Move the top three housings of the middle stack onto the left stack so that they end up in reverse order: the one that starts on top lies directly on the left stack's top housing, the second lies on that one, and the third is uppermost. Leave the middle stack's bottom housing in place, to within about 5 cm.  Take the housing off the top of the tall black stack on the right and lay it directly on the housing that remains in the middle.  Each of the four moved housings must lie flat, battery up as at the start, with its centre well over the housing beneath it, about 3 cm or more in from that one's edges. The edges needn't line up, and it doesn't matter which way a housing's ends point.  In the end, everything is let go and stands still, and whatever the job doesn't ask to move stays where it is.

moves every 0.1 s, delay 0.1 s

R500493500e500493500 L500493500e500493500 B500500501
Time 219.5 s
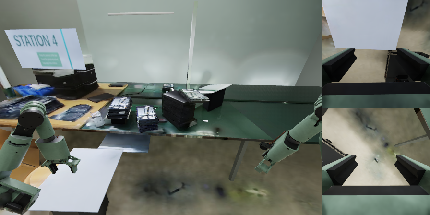C527 R612623353496595530575483564076e654606316 L389637352499600500600501502077e360614318 E500526

R500484502e500485500 L499486499e500487499
R500481502e499482497 L499483499e501483497
R501481502e498483492 L499484499e502481492
R500480501e498481491 L499482498e503480492
R500480501e499481493 L499482498e502480494
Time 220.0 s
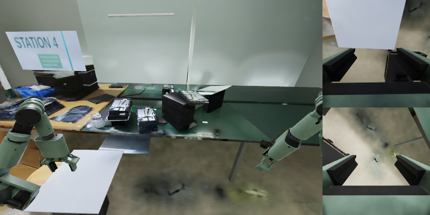C526 R611620352497595529575483564076e654604317 L389634355500600499600500502077e359611322 E500526

R500480502e498482491 L499483499e503480492
R500479502e498481491 L499482499e503479492
R500480502e499481493 L499482499e502480493
R500481502e498482490 L499483499e503480491
R501480501e498481490 L499482498e503479491
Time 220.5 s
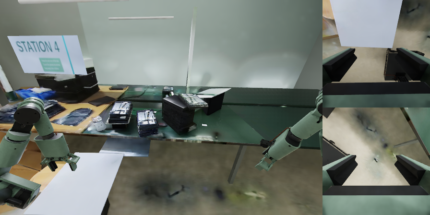C527 R611619351496596529573483566076e654603318 L388633348499600500600501504077e360611316 E500526

R501480501e498481492 L499482498e503480493
R500480502e497482490 L500483499e504480491
R500480502e498481490 L499482499e503479490
R500480502e498481491 L499482498e502479492
R500480502e498482490 L499483499e503480490
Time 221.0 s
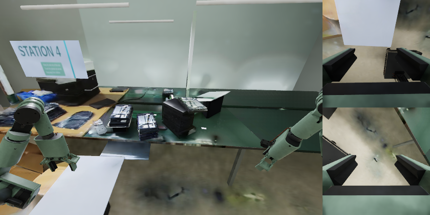C526 R612621354497595530575483564076e654604320 L390634356500600500600500502077e360612324 E500526

R500480501e498481489 L499482499e504479490
R500481501e498481490 L499482498e503479491
R500480501e499481493 L499482498e502480493
R500480502e498482491 L499483499e503480491
R501480502e498481490 L499482499e503479491
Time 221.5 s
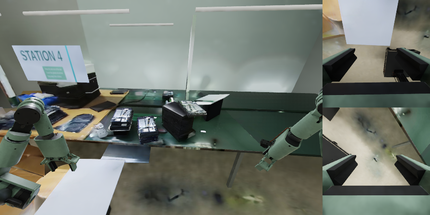C527 R610622354496596529573483566076e653605321 L387635350499600500600501504077e359613318 E500526

R501480501e498481492 L499482498e502480492
R500480502e497482491 L499483499e503480491
R500480502e498481490 L499482498e503479490
R500480501e498481491 L499482498e503480492
R500480502e498482489 L499483499e504480490
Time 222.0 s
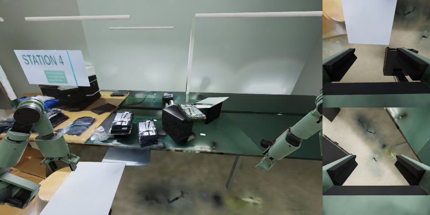C527 R611619353496595530574483565076e655603320 L389633351500600500600500503077e360610318 E500526

R500480502e498481489 L499482499e503479490
R501480501e498481490 L499482498e503479491
R500481502e497482489 L499483499e504480489
R500480502e497481488 L499482499e504479489
R500480501e498481490 L499482498e503479491
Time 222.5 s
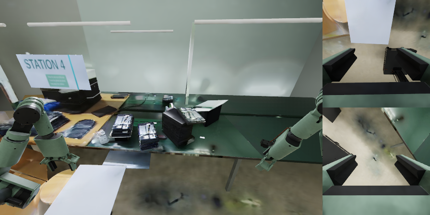C527 R614618354496596529574483565076e657602320 L391632353499600500600501503077e362610321 E500526

R500486502e497488488 L500489499e504486489
R500493501e497494487 L499495499e504491488
R500497501e498499487 Le503496488
R500497501e498498492 L499500498e502497492
R501498502e499499494 L499500498e502499494
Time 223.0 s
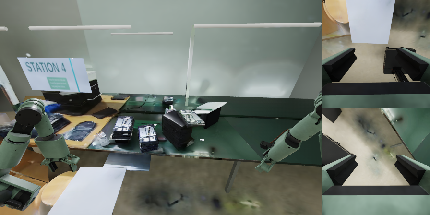C526 R610627354496596529574483565076e653611320 L387641352499600500600501503077e359618319 E500526

R501498502e499499494 Le502498494
Re499500494 Le502499494
Re499499494 Le502499494
Re499499494 Le501498494
Re498500494 Le501498495
Re498499494 Le502498495
Re499499494 Le502498495
Re499499494 Le501498495
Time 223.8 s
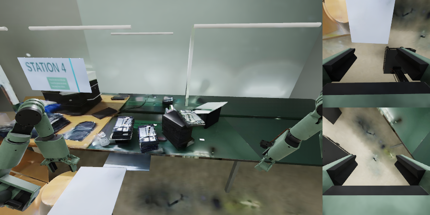C526 R610627355496595530574483565076e653611320 L387641352499600500600501503077e359618320 E500526

B505501499
B509503499
B514504498
B517505498
B519506498
B519506498
B519506497
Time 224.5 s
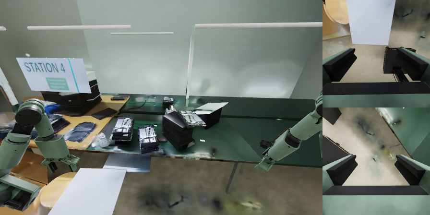C527 R611626357496595530574483565076e653610322 L388640354499600500600501503077e359617321 E500526

B519507497
B519507497
B519507497
B519506497
B519506497
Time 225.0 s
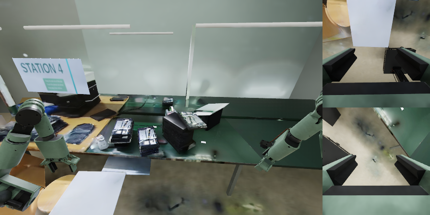C526 R610622353496595530575483564076e652606318 L387636354499600500600501502077e358614321 E500526

B519506497
B519506497
B519506497
B519507497
B519507497
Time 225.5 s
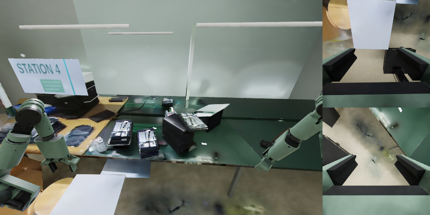C527 R612621352496595530574483565076e655605317 L389635350499600500600501503077e361612317 E500526

B519507497
B519506497
B519506497
B519506497
B519506497
